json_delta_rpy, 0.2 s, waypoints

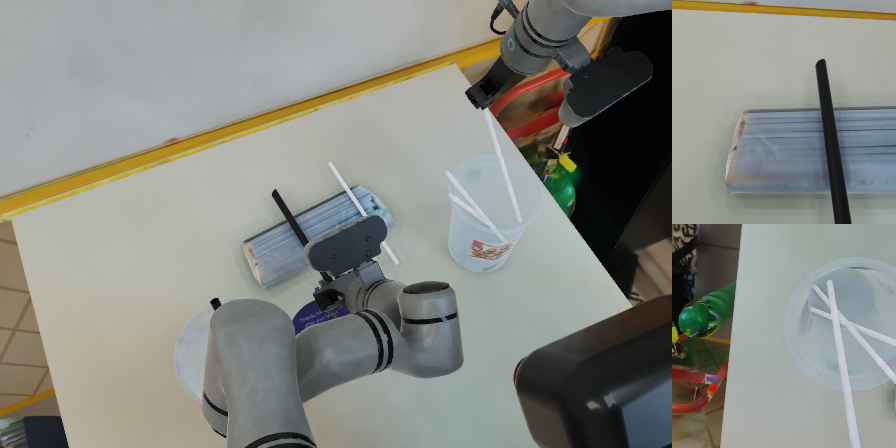R 489 -189 278, 35 -4 -94, -19 98 -11, 5. L 440 42 49, 62 6 -79, 9 -100 0, 19. Camera 7 233 973, 48 -22 -85, -41 -91 0

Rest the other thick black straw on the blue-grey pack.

{"right": {"position": {"x": 0.3, "y": -0.5, "z": 48.5}, "rotation": {"roll": -2.0, "pitch": -0.5, "yaw": 4.8}, "grip": 0.03}, "left": {"position": {"x": -1.0, "y": 1.9, "z": 18.9}, "rotation": {"roll": 0.1, "pitch": -0.1, "yaw": 0.1}, "grip": 0.32}}
